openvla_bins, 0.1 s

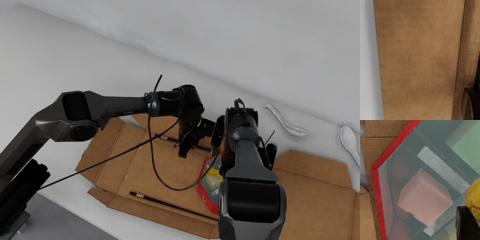R 128 138 1030, 0 61 79, -32 75 -58, 24. L 32 66 1156, 6 49 87, -32 84 -45, 5. Camera 984, 0 -61 -79

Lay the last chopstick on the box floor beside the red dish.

128 128 128 128 128 128 25 128 128 128 128 128 128 0
